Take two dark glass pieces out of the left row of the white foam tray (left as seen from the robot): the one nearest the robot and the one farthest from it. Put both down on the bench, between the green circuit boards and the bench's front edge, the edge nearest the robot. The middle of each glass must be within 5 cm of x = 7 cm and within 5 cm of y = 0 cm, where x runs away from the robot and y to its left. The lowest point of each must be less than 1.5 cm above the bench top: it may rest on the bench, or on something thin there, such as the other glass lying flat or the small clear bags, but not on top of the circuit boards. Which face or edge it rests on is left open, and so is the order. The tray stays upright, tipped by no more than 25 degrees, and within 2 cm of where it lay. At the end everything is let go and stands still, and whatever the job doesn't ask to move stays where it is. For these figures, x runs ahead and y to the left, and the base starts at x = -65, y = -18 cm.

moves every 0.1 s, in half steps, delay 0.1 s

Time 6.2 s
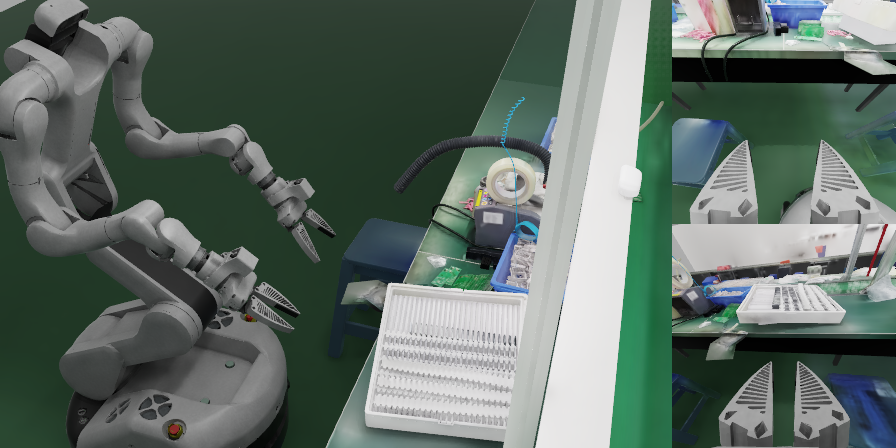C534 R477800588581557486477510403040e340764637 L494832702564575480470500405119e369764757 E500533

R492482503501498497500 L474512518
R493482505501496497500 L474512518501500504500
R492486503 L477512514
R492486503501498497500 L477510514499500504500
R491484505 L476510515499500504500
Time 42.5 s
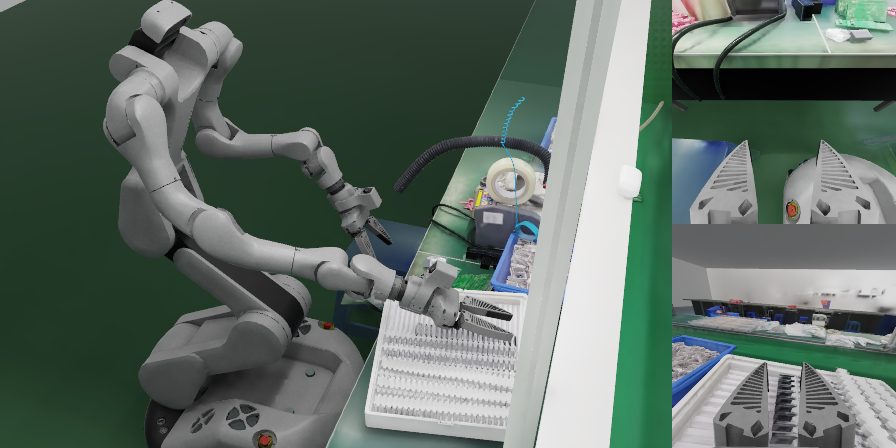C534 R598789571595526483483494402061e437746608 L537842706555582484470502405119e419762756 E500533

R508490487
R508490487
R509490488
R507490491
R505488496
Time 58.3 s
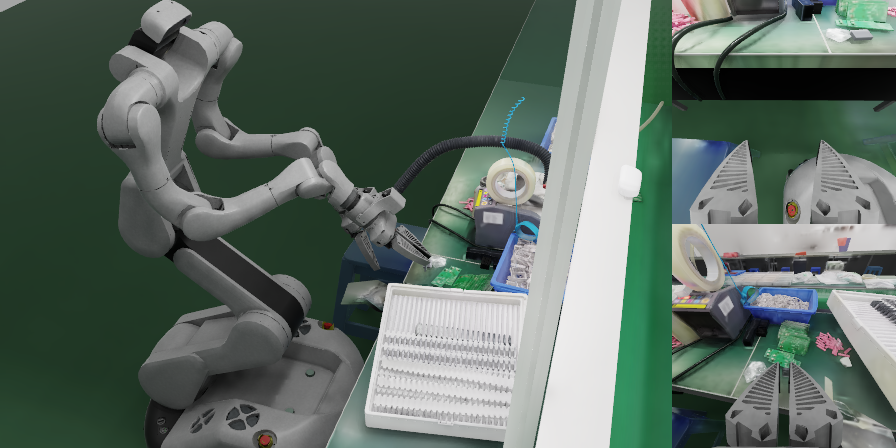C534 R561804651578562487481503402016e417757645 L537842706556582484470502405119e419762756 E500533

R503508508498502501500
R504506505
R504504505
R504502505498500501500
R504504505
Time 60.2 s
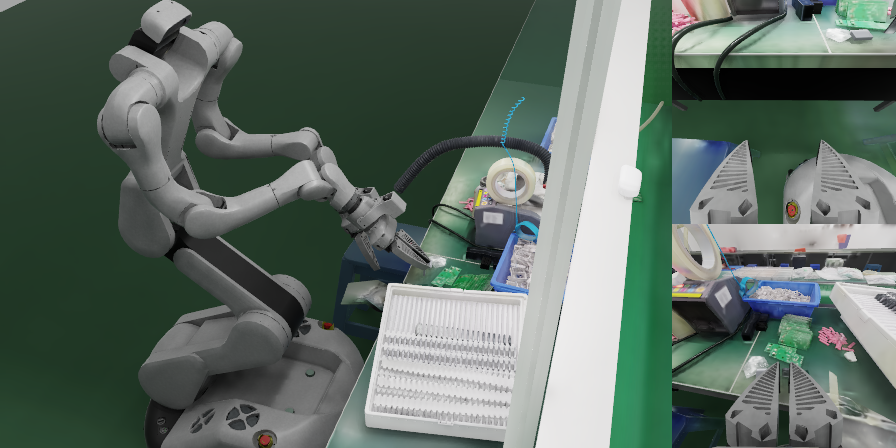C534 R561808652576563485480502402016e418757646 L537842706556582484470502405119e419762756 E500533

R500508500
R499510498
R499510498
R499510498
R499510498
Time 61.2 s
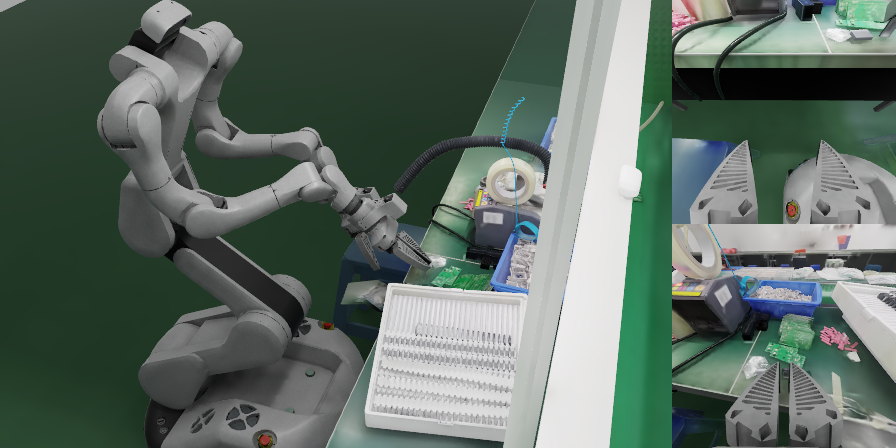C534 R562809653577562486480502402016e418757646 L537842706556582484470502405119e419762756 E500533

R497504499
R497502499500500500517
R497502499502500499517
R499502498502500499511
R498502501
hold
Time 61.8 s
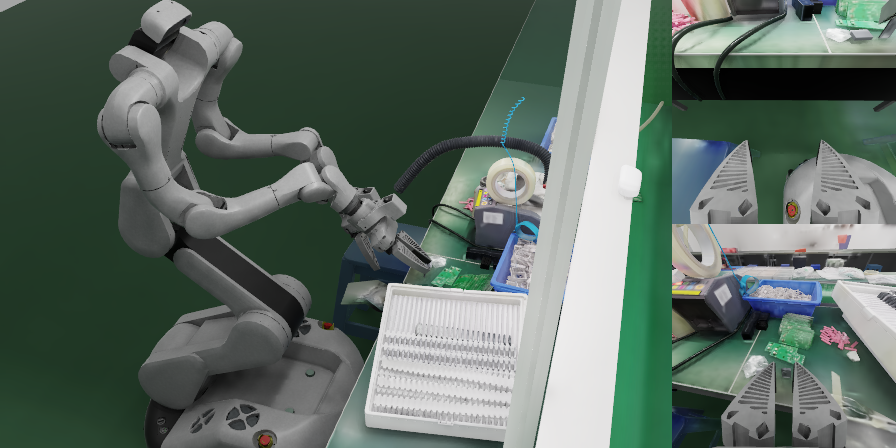C534 R561810653577563486480502402032e418757646 L537842706556582484470502405119e419762756 E500533

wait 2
R489464506500500500507
R479428512500500500507
R459422527500500500529
R444434535500500500526
R435442544500498500535
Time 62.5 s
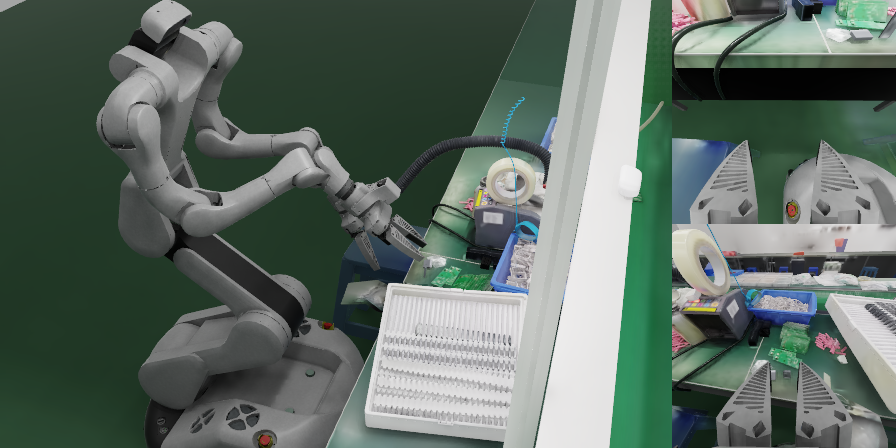C534 R556797654577562485479502402055e415757650 L537842706556582484470502405119e419762756 E500533

R432444547501498502524e452490562
R458470532501498502512e470490547
R483492517
R495500504
hold
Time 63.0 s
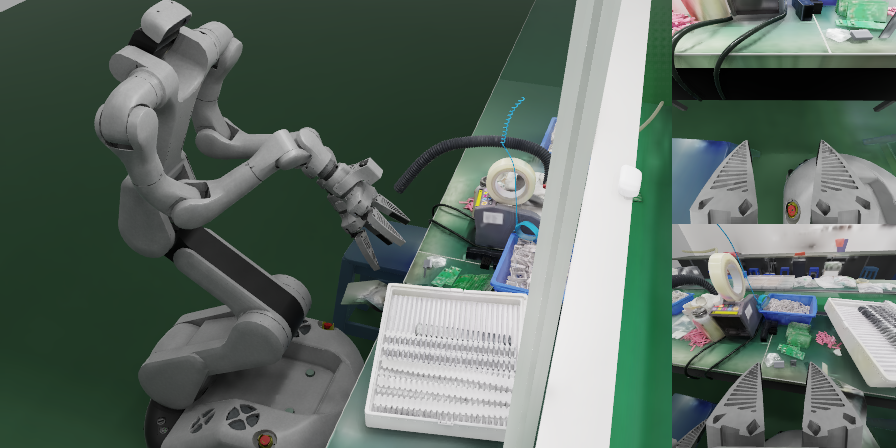C534 R546789661577562486480503402083e408756658 L537842706556582484470502405119e419762756 E500533

hold
hold
hold
hold
hold
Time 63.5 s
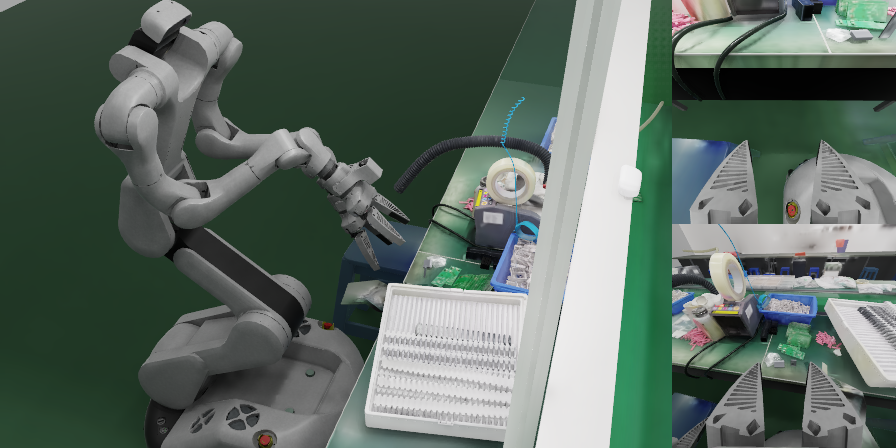C534 R546789661577562486480502402083e408756658 L537842706556582484470502405119e419762756 E500533

hold
hold
hold
hold
hold
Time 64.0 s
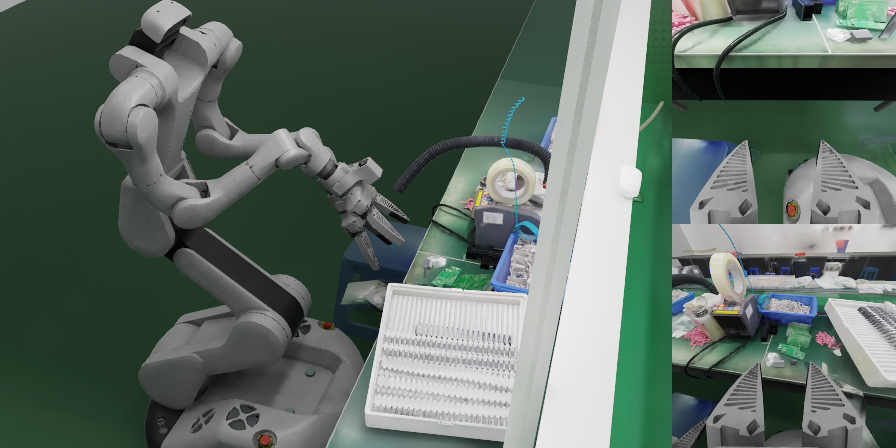C534 R546788661577562486480502402083e408756658 L537842706556582484470502405119e419762756 E500533

hold
hold
hold
hold
hold
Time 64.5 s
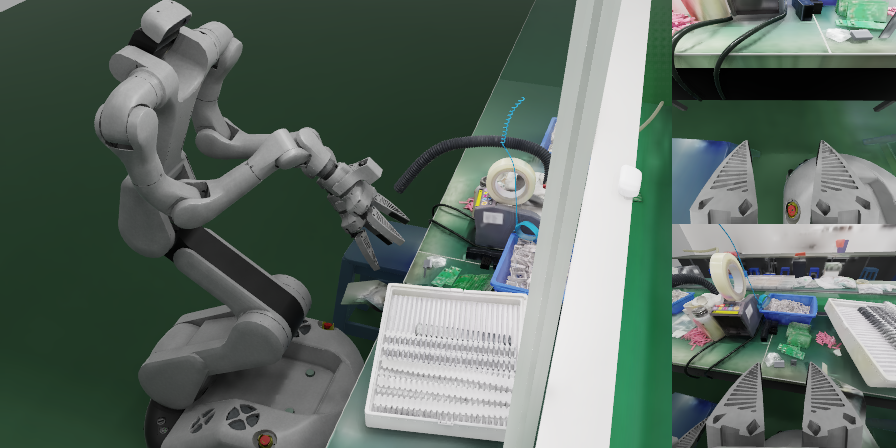C534 R546788661577562486480502402083e408756658 L537842706556582484470502405119e419762756 E500533

done
